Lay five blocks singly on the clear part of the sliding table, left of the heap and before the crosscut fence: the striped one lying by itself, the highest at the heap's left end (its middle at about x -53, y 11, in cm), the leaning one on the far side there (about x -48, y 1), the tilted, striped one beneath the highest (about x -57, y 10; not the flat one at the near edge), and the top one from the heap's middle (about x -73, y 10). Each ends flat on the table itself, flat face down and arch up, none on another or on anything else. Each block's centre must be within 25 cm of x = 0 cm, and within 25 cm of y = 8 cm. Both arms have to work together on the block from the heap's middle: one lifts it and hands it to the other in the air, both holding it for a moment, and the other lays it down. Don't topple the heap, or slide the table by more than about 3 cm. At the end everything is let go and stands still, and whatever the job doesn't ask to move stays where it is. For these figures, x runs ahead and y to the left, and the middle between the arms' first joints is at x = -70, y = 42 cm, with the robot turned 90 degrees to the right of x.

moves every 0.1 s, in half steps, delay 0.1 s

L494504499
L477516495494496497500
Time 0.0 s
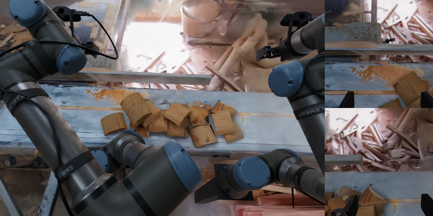C561 R605634378502587549600499498088 L426636383503588546600499496088

L449534488489492494500
L422554478481486489500
L400568465478484487500
L389582447475480480500
L379590430473478476500
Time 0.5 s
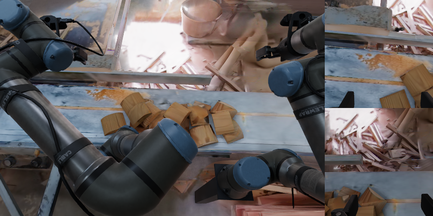C561 R605634378502587549600499498088 L409648377506594534599491507088

L378596411472476468500
L382598394475474462500
L395596377480472457500
L411590364485472453500
L428582356491472450500
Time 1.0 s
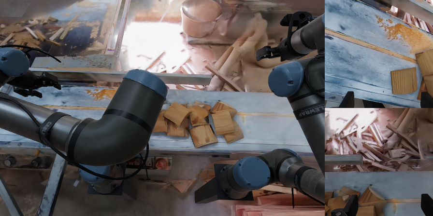C561 R605634378502587549600499498088 L383669352529593521589465531088

L449572353500472447500
L466560358508470449500
L484548364515470450500
L496538374521470453500
L509528384526470457500
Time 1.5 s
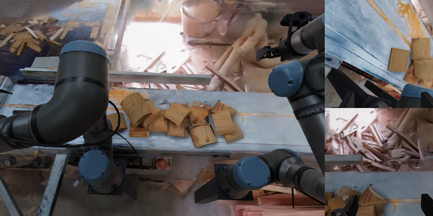C561 R605634378502587549600499498088 L375682320557574536559432544088

L515518397530472462500
L519508410531472468500
L519502424532474474500
L519498438529478480500
L515496452524482485500
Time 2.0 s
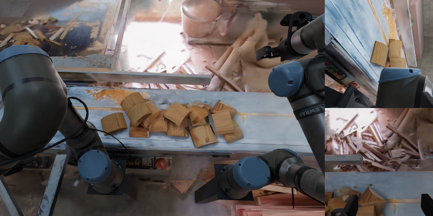C561 R605634378502587549600499498088 L379684300561547564531412535088

L513496466518486488500
L509498479511490494500
L505500493507496497500
hold
hold
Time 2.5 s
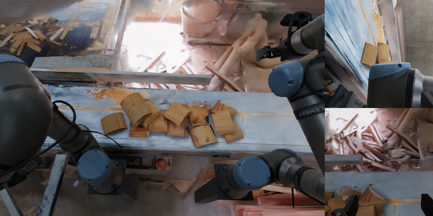C561 R605634378502587549600499498088 L381684295559538571524407529088

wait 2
R496504501
R482512510498496498500
R463524519495492493500
R439538527492486489500
R418552532490482486500
R398564533488476482500
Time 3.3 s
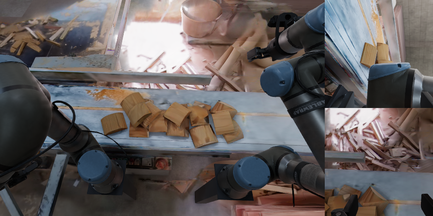C561 R595640383503589545600494505088 L381684295559538572524407529088

R380570531489474478500
R363576524492470475500
R348580514494466473500
R336582502496462469500
R324582486501460468500
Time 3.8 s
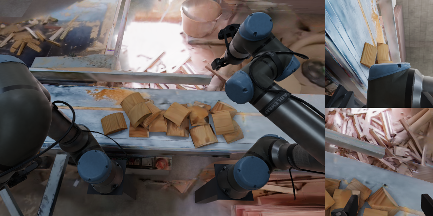C561 R564657388511590542592475530088 L381684295559538572524407529088

R321582470505458466500
R319580453509456467500
R319576437513454468500
R324572419517452468500
R334566407519452470500
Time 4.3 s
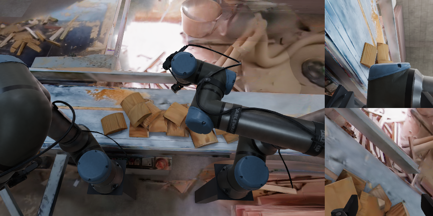C561 R523674376517583553567450556088 L381684295559538572524407529088

R345560396522452475500
R359554388523454479500
R374548384525454483500
R392540385522458485500
R409534392522460489500
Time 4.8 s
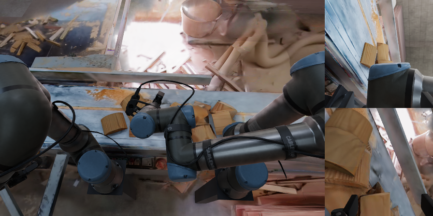C561 R491686351506569572534431563088 L381684295559538572524407529088

R425528402520466491500
R444522417515472494500
R459516437511480496500
R477510462506488499500
R490506484504494499500
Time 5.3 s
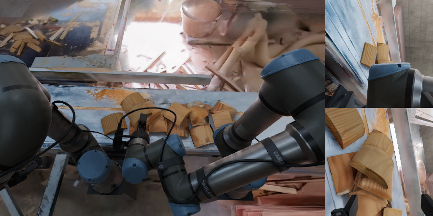C561 R479691334494561579518422561088 L381684295559538572524407529088

R499502496
hold
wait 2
R496518501507492493500
R487560504526474476500
R481606505548450450500
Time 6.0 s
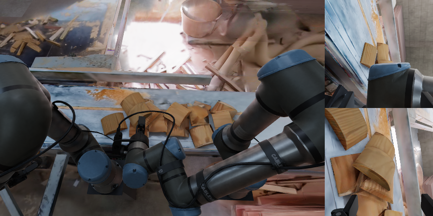C561 R478695334492556582510418557088 L381684295559538572524407529088

R483628506567434431500
R492620503574428426500
R500592498568436435500
R505556497547456456500
R503522496521480479500
